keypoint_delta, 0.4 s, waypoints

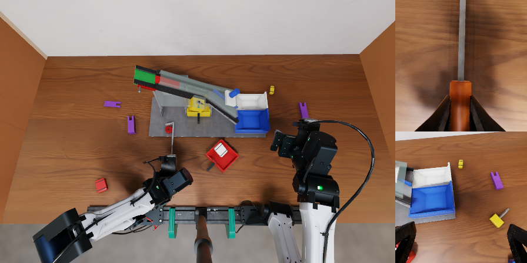R 305 655 209, 14 65 75, 98 0 -18, 96. L -118 858 119, -2 86 51, 100 3 -2, 20. Camera 891, -1 95 32, 100 1 0

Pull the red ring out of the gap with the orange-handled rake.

R500500500 L449361521466490517492492507
